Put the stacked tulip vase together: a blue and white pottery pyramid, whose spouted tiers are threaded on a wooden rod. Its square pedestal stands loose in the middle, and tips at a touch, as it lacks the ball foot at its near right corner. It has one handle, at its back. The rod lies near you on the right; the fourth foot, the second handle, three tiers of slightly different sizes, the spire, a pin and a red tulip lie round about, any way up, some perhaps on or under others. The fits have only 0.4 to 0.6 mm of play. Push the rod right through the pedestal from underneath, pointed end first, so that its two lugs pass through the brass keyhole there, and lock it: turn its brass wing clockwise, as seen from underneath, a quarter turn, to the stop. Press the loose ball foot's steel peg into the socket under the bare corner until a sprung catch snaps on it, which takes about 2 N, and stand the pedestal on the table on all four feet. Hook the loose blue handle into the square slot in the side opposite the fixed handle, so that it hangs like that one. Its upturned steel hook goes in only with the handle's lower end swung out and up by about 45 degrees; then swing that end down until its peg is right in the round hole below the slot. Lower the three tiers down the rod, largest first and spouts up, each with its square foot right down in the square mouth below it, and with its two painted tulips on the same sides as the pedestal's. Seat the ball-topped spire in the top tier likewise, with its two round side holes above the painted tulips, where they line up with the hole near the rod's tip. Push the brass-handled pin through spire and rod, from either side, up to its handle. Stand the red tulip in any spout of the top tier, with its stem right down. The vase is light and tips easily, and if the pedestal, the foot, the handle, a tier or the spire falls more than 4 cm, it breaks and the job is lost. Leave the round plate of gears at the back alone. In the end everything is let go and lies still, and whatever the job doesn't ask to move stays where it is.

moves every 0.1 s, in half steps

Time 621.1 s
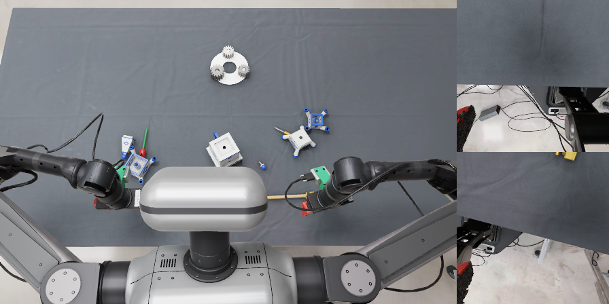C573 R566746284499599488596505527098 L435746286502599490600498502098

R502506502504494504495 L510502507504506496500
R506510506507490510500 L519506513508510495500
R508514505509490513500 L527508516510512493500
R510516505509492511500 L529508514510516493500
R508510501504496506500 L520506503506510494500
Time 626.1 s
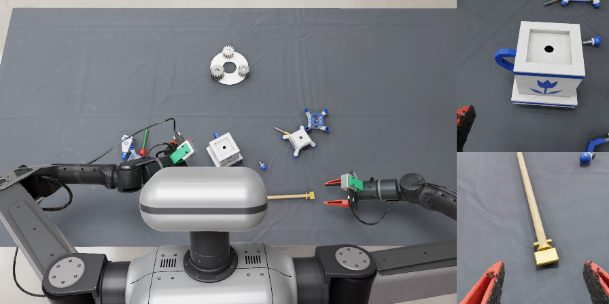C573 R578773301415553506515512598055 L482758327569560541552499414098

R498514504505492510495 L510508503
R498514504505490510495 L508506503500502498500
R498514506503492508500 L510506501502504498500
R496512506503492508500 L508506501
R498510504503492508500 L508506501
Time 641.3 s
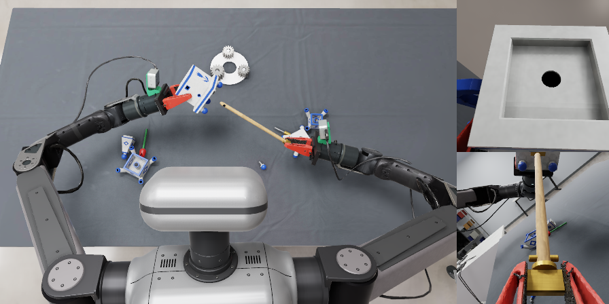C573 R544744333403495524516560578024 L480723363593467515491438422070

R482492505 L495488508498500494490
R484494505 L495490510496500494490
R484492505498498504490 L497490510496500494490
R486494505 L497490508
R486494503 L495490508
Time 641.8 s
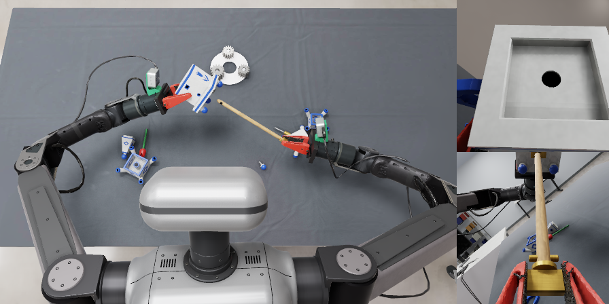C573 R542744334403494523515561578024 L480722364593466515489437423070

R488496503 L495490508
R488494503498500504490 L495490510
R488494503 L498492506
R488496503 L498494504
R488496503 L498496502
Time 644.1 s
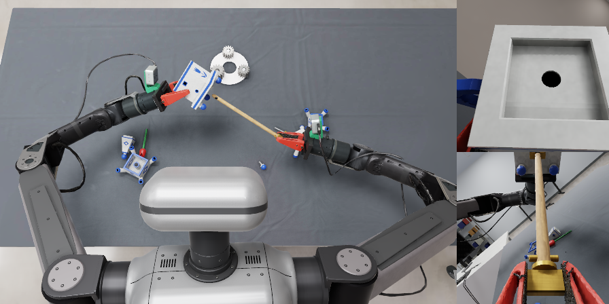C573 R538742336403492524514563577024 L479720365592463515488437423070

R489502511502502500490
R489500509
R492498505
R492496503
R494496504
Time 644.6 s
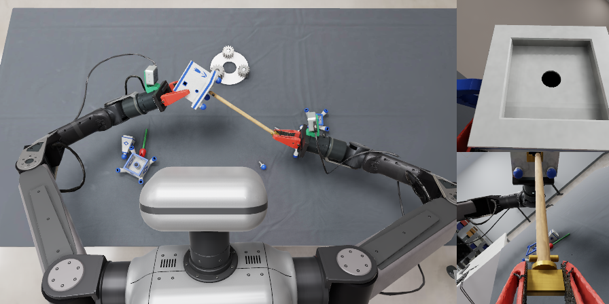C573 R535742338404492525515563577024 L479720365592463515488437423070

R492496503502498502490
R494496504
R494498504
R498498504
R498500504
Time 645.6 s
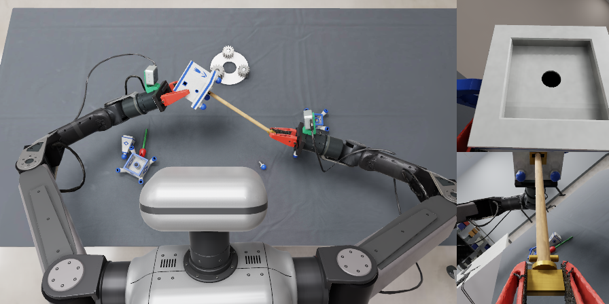C573 R533740339403491524513562577024 L479720365592463515487437423070

R496500504
R496498504
R496498504
R496498504
R496498502
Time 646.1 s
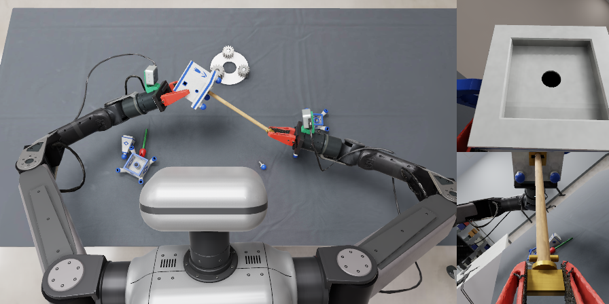C573 R532740339403491524513562577024 L479720365592463515487437423070

hold
hold
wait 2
R490496505
R481492511
R475488514
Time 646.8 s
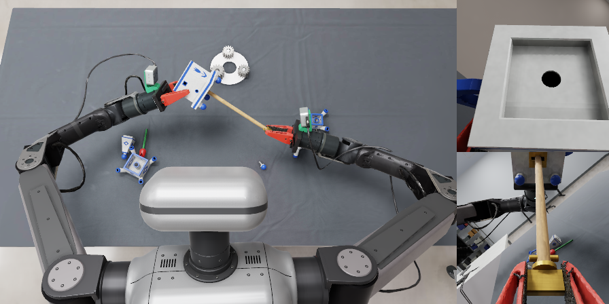C573 R529739340403491524513562577024 L479720365592463515488437423070

R473488514
R473488514
R475490512
R475490512
R475490512
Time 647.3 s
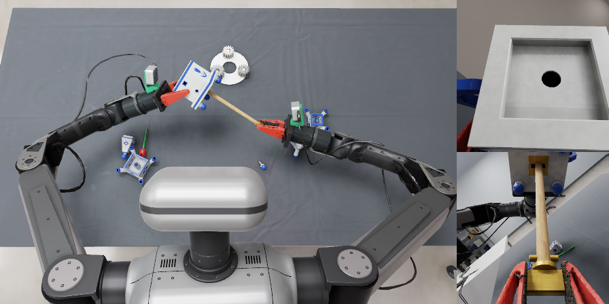C573 R523736344403491524513562577024 L479720365592463515488437423070

R473488512
R477490513
R477490513
R475490514
R475490516
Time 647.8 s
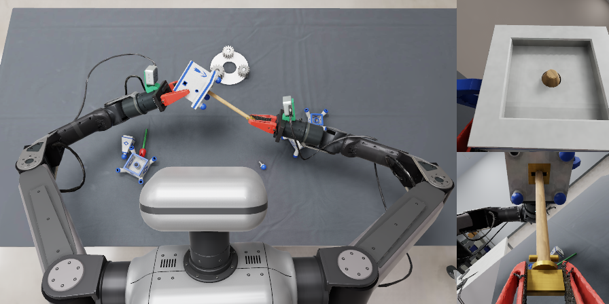C573 R517734346403491524513562577024 L479720365592463515488437423070

R475490516
R475490516
R483494511
R481492511
R479492513
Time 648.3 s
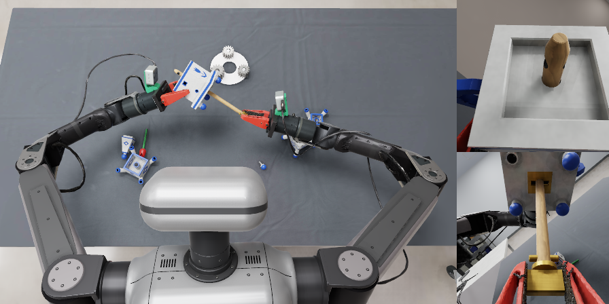C573 R512732349403491524513562577024 L479720365592463515488437423070

R475490514
R475490516
R473490516
R473488514
R475488514
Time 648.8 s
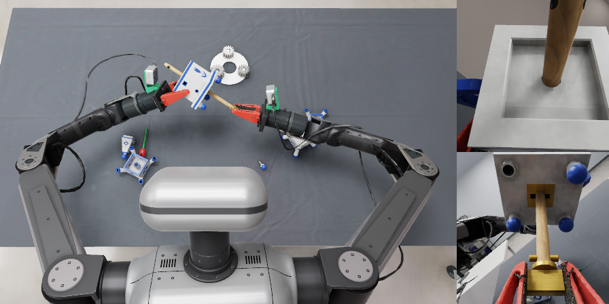C573 R506729352403491524513562577024 L479720365592463515488437423070

R477490513
R477492515
R475490514
R475490514
R475490514
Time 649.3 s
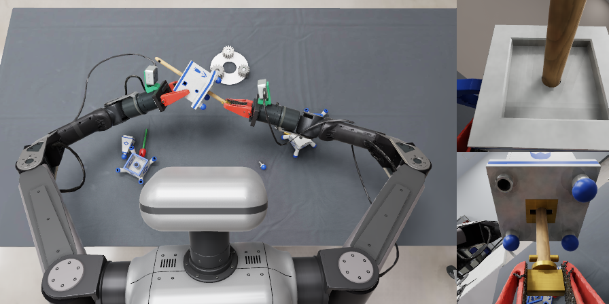C573 R500727355403490524513562577024 L479720365592463515487437423070

R477490515
R479492513
R481492511
R483494511
R487496509
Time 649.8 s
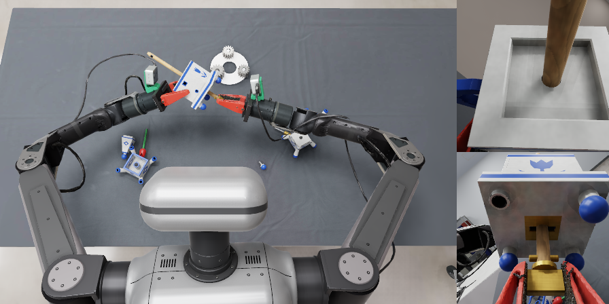C573 R495725357403490524513562577024 L479720365592463515487437423070

R487496509
R489496509
R490496507
R490496507
R492498507
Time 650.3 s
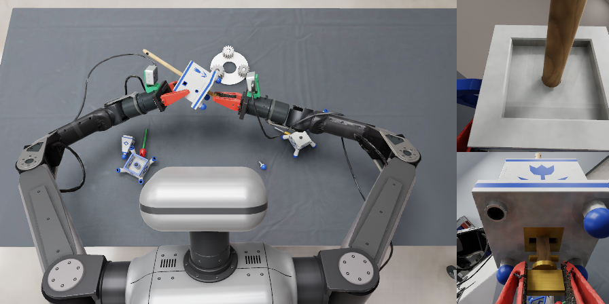C573 R493724359403491524513562577024 L479720365592463515488437423070

R492498507
R493498508
R494498506
R494498506
R496500506
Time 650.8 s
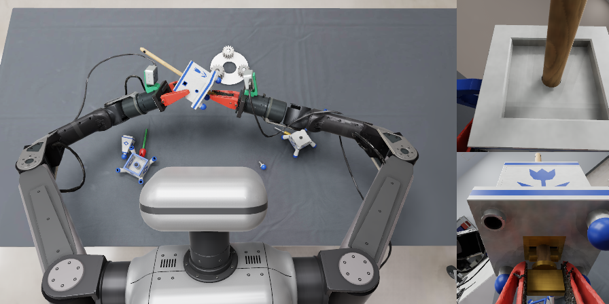C573 R491723360403491524513562577024 L479720365592463515488437423070

R498500504
R498500504
R496500506
R496498506
R496498506
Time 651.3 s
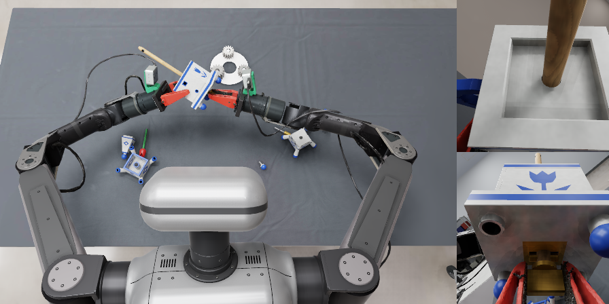C573 R490723360403491524513562577024 L479720365592463515488437423070

R496500506
R496500506
R496500506
R496500504
R498500506
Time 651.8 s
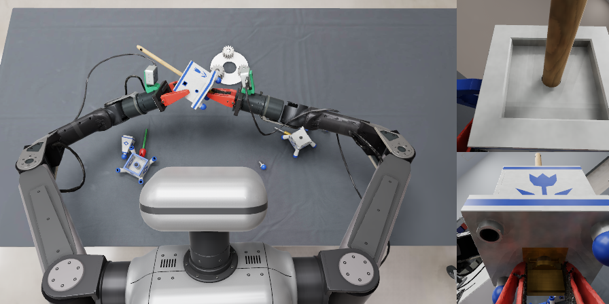C573 R489722361403490524513562577024 L479720365592463515488437423070

R498498506
R498500504
hold
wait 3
R500502500490496503490
R500504498477492511490
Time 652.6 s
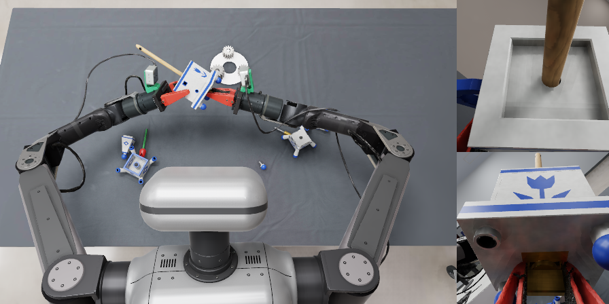C573 R489722361403490523510567573024 L479720365592463515488437423070

R502504500481492511490
R500506498477490513490
R500504498471486514490
R502504500469486516490
R500504500469486516490
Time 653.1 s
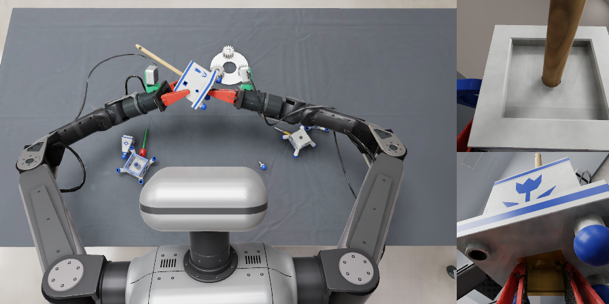C573 R489721361403482516493584554024 L479720365592463515487437423070

R500506498469486516490
R500506500469488516490
R500506500467488516490
R500506500467486516490
R502506500467486518490
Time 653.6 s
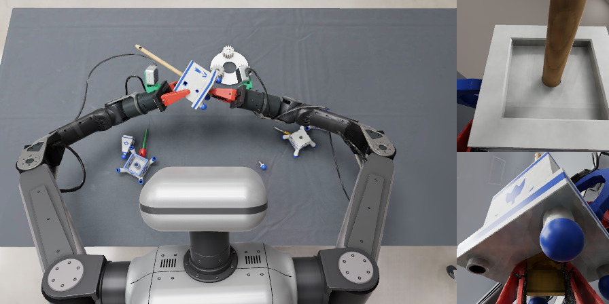C573 R489721361405472510475593525024 L479720365592463515487437423070

R500506500467486518490
R500506500467486516490
R500506500467488516490
R500506500467488516490
R502506500465486518490
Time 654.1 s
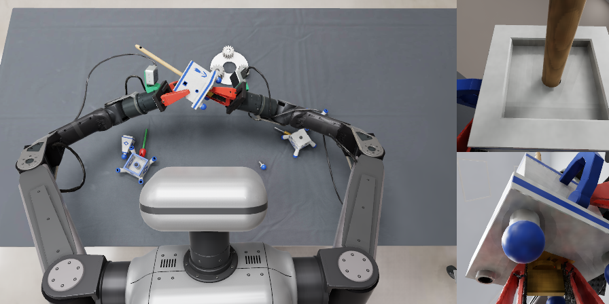C573 R489721361409460508460591493024 L479720365592463515487437423070

R502506500465486516490
R500506500467488516490
R502508500471490514490
R502508500475490512490
R502506500481492509490
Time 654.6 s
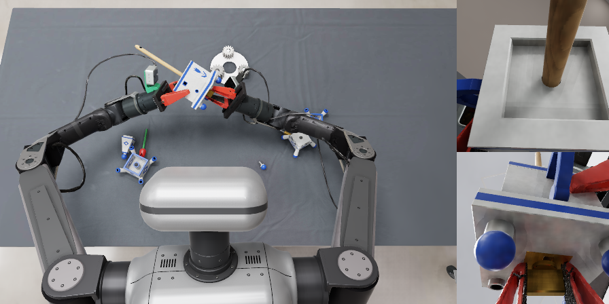C573 R489721361413451510451580466024 L479720365592463515487437423070

R500506500486496505490
R502506500488496505490
R502506500488496505490
R502506500488496503490
R502506500490496503490
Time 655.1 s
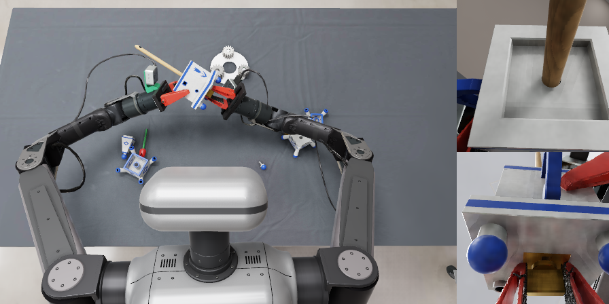C573 R489721361415449511449575457024 L479720365592463515487437423070

R502506498490496505490
R502506498488496505490
R502508498488496505490
R502506500490496503490
R502506500490496503490
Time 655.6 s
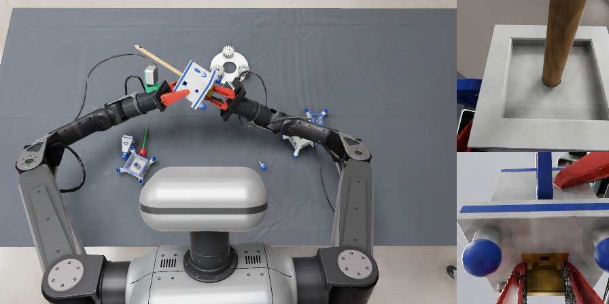C573 R489721361417446513448569450024 L479720365592463515488437423070

R502506500488496505490
R502506498488496505490
R500500500500500500490
R500500500500500500490
hold
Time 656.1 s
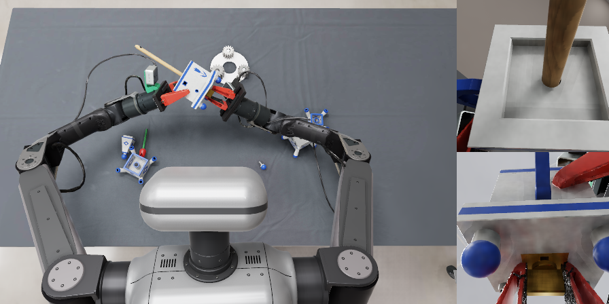C573 R489721361417446513447567448024 L479720365592463516488437424070

hold
R502508496502502498490
R507512492504504494490
R508512495504502494514
R508510497
R508508499502502498514
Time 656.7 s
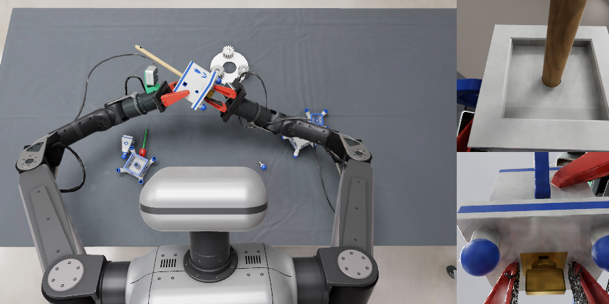C573 R489721360417446513448569450036 L479720365592463515487438423070

R508508499502502498505
R518512495
R527516490
R533520486
R533520484500500494500
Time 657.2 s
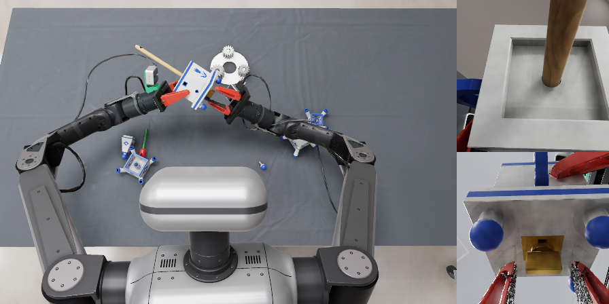C573 R492722358416447513448570450039 L479720365592463515488437423070

R533522484503500492500
R531520488502502494500
R529522488507502488500
R527526484511500481500
R529524490511500479500
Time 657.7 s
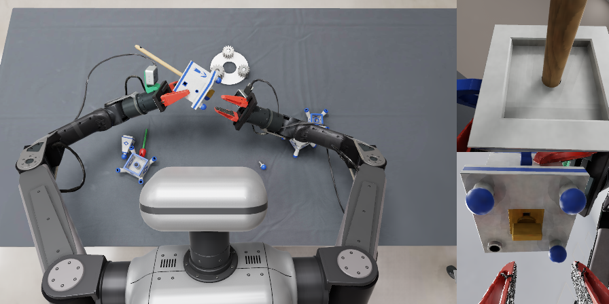C573 R497727354412454509456577454039 L479720365592463515488437423070

R529522490513500479500
R527520488516500477500
R525520490516500477500
R527522490516500477500
R525522488516500475500
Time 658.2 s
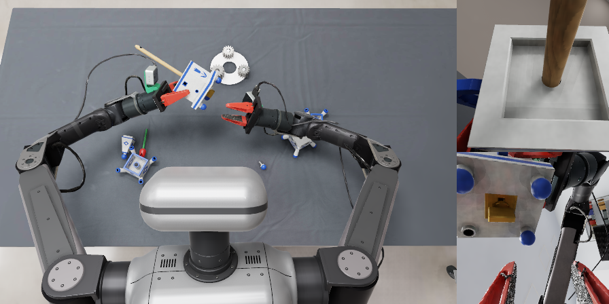C573 R501733351404471503472589463039 L479720365592463515488437423070

R525520490514500477500
R527518490516500477500
R527520488516500475500
R525520490516500477500
R527520490516500477500
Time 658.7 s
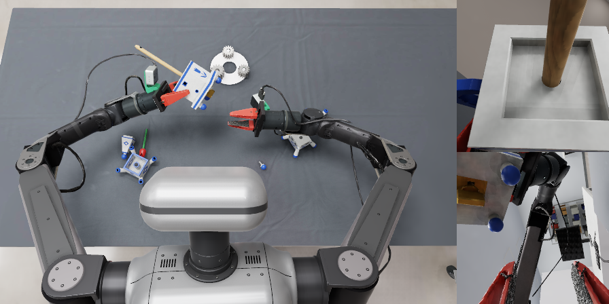C573 R504738347400491498492596474039 L479720365592463515488437423070

R525520490516500477500
R525518490516500477500
R525520490516500477500
R527520488518500477500
R527518490515500479500
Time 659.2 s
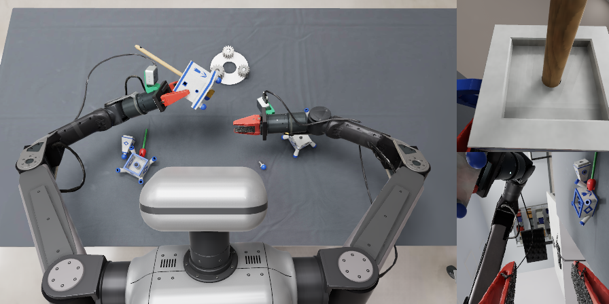C573 R508743343401511496511598486039 L479720365592463515488437423070

R527518490516500477500
R525520490518500475500
R525516490517498479500
R525516490515498479500
R525520490516500477500
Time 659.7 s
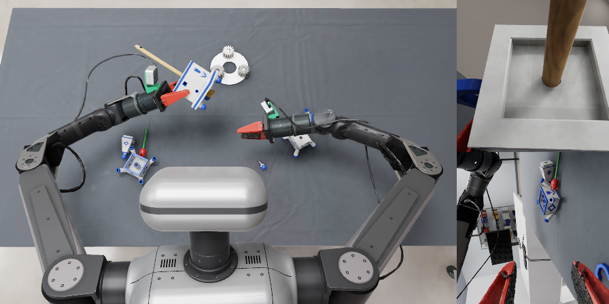C573 R512749340405531497531595499039 L479720365592463515488437423070

R523516491515500481500
R523516491515500481500
R523518489518500477500
R521512491515498481500
R521512491515498483500
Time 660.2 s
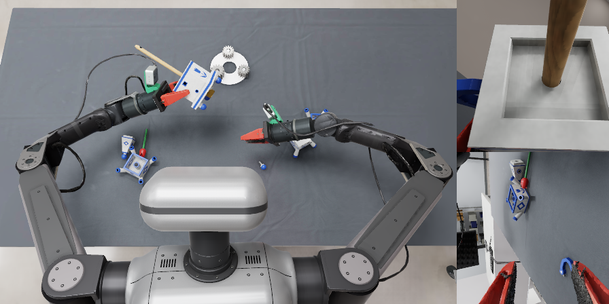C573 R516753337412547500547588510039 L479720365592463515488437423070

R523518489515498479500
R521516485513498481500
R523516487513498481500
R523518487516498477500
R521516489513498481500
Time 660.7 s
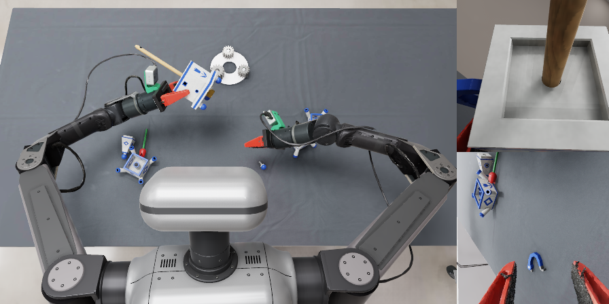C573 R519758334421562505561577520039 L479720365592463515488437423070

R519514487513496483500
R523520485513498479500
R521520485515498479500
R515512489509498487500
R517514487509498485500
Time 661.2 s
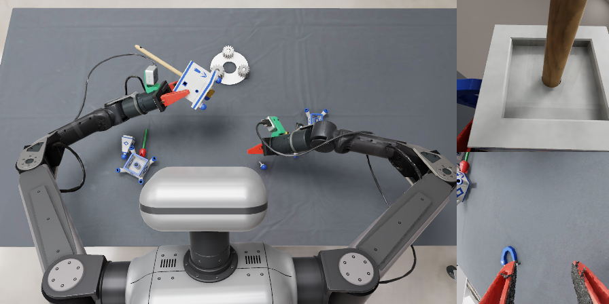C573 R522762331432572510572564528039 L479720365592463515488437423070

R521522487515498479500
R517520485515496479500
R517520481513498479500
R517522481514498477500
R515522479511496481500
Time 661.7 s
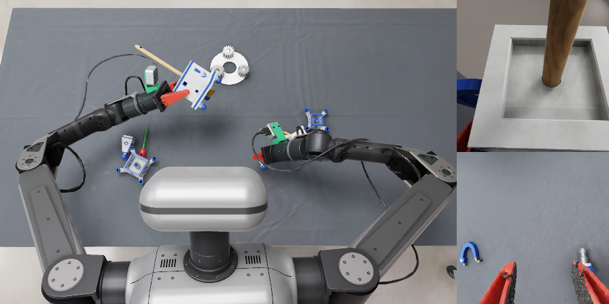C573 R527766329446582519581546535039 L479720365592463515488437423070

R511520481511496483500
R511518481511496483500
R507516480511496483500
R507516484509496487500
R505514484507496488500
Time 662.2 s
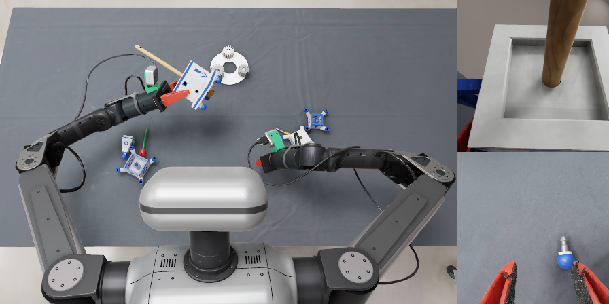C573 R531770326459587526587528541039 L479720365592463515488437423070

R507514486507498488500
R503512486507498488500
R503512486507498490500
R503512488507498492500
R505512488505498492500
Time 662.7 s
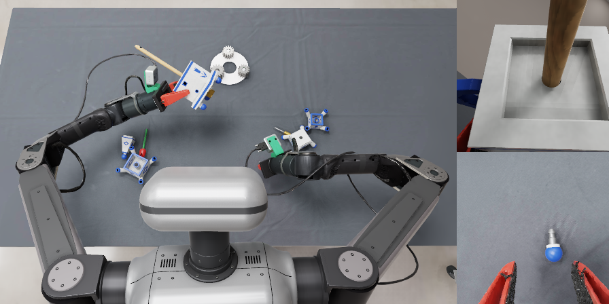C573 R532772324467589532588517543039 L479720365592463515488437423070

R503508490502498494500
R501506490502498494500
R503506492504498494500
R501508492504498494500
R503508492502498494500
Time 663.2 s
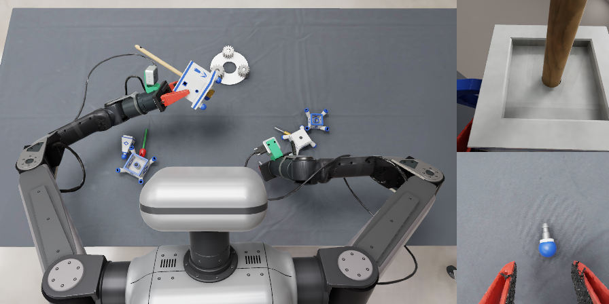C573 R534774323472590534589511544039 L479720365592463515488437423070

R501506492
R501504492502498496500
R502506494504498496500
R501506492504498496500
R503506492
